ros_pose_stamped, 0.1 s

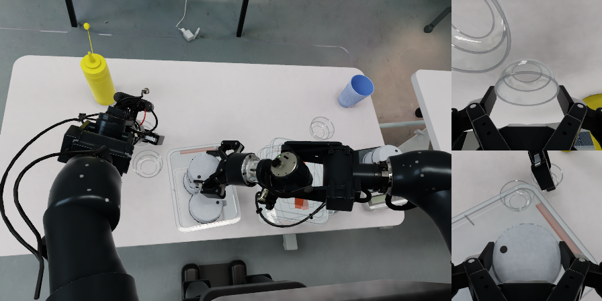R 360 118 124, 27 58 -77, 90 -43 0, 82. L 500 281 29, 40 -15 -91, 34 94 0, 87. Camera 138 200 851, 34 -18 -92, -7 -98 17
right_pose: {position: {x: 0.3597, y: 0.1176, z: 0.1239}, orientation: {x: -0.795, y: -0.503, z: -0.287, w: 0.180}}
right_gripper: {position: 0.0816}
left_pose: {position: {x: 0.4996, y: 0.2806, z: 0.0289}, orientation: {x: 0.170, y: 0.961, z: -0.039, w: 0.213}}
left_gripper: {position: 0.0867}

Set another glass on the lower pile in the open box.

right_pose: {position: {x: 0.3597, y: 0.1177, z: 0.1187}, orientation: {x: -0.795, y: -0.503, z: -0.287, w: 0.181}}
right_gripper: {position: 0.0874}
left_pose: {position: {x: 0.4986, y: 0.2807, z: 0.0254}, orientation: {x: 0.171, y: 0.961, z: -0.039, w: 0.212}}
left_gripper: {position: 0.0719}
